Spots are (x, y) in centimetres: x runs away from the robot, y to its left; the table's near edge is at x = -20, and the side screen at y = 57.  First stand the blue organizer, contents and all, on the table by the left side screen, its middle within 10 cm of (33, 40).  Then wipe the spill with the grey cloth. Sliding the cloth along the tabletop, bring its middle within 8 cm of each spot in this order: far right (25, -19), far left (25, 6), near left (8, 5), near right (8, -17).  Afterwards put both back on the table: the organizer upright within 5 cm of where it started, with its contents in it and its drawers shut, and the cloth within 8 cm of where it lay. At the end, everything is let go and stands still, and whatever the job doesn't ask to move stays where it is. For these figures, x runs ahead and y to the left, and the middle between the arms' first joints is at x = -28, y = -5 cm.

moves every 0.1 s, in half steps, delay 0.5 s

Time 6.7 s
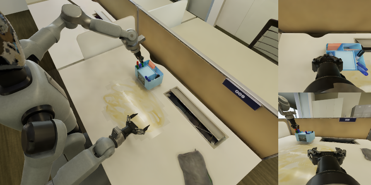C554 R506716360571528565568501426102e386690250 L506717479530594517553498415002e399612468

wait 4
L484500513500498500499
L466500528500494500499
R508500487492496499460 L440502552500488500499
R516500475486494498460 L419504564500486502499
R531496452475488496460 L406506572500484502499
R537498441467484495460e574464431 L408504572500484502499
R549494425458482493471 L406504570500484502499
R547496426457480495483 L406504572500484500499
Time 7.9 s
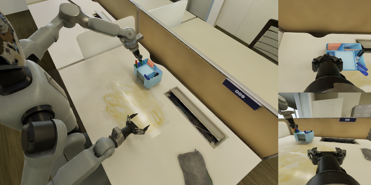C554 R506717359570530565569500427094e388689247 L501716484530594518557497418002e392611471

R550494421457480495495 L404506572500484500499
R550496419455480495500 L406506572500484502499
R549502417455480495500e595404438 L408504570500484502499
R550502421454480493500e593396446 L406504572500484502499
R548510421455480495500 L405504574500484502499
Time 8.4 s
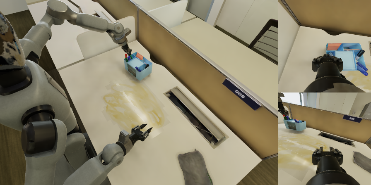C554 R515717344561547563578477441034e404680234 L477716504527594522569497427002e374611477

R546512422455480495500 L408504572500484502499
R546514422455482495500 L425508561500484500499
R545516426457482495500 L439512548500486500499e465514498
R545520428461484496500 L462522528500494500499
R545524426467486497500e542446499 L478530516
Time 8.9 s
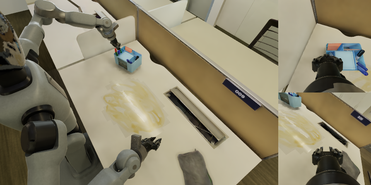C554 R526717325553568551585456470034e426659220 L454717522523594526579498438002e356613479

R544530424469486499500 L492534501
R546536420469488499500 L494534501
R544538424471488497500 L494524499
R541540429471488497500 L496512499e514486500
R528534445478492500500 L498502500500500502514e514480500
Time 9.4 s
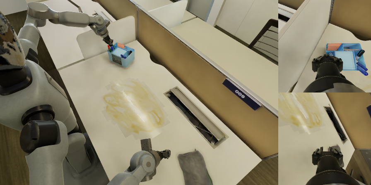C554 R537722307549581533585448501034e441642218 L441719533521594528584497445002e347615479

R520526460484494501500 L498496500500500502514
R509516480492496501500 L498500500500500502511
R503506491 L489512498
L489512498
L489512498
